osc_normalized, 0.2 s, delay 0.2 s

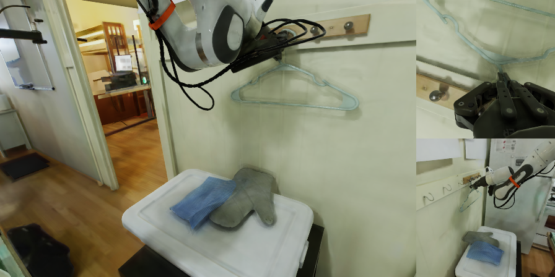R 782 -198 172, 87 -20 -44, 7 95 -31, 8. Camera 83 -418 188, 74 55 -37, 57 -82 -7

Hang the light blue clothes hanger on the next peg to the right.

[-0.075, -0.004, 0.017, 0.000, 0.000, 0.000, 1.00]
